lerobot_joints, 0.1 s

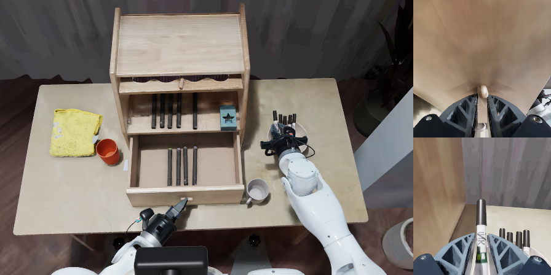R joints -84 -33 70 -102 61 18 -14, 553 -317 163, 91 12 -41, 13 -99 0, 13. L joints 116 -62 -58 -109 -90 0 -11, 323 -13 89, 77 -63 -11, 1 -16 99, 10. Camera -39 -46 1272, 45 -3 -89, -2 -100 2
{"right_j1.pos": -84.4, "right_j2.pos": -32.5, "right_j3.pos": 69.9, "right_j4.pos": -101.9, "right_j5.pos": 61.3, "right_j6.pos": 18.2, "right_j7.pos": -14.0, "right_grip.pos": 16, "left_j1.pos": 116.1, "left_j2.pos": -62.5, "left_j3.pos": -58.5, "left_j4.pos": -109.3, "left_j5.pos": -90.1, "left_j6.pos": -0.4, "left_j7.pos": -11.1, "left_grip.pos": 13}

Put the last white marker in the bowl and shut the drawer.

{"right_j1.pos": -75.6, "right_j2.pos": -38.4, "right_j3.pos": 63.7, "right_j4.pos": -85.3, "right_j5.pos": 54.7, "right_j6.pos": 13.6, "right_j7.pos": -3.5, "right_grip.pos": 0, "left_j1.pos": 108.9, "left_j2.pos": -65.0, "left_j3.pos": -59.3, "left_j4.pos": -104.9, "left_j5.pos": -92.3, "left_j6.pos": 2.8, "left_j7.pos": -8.6, "left_grip.pos": 0}
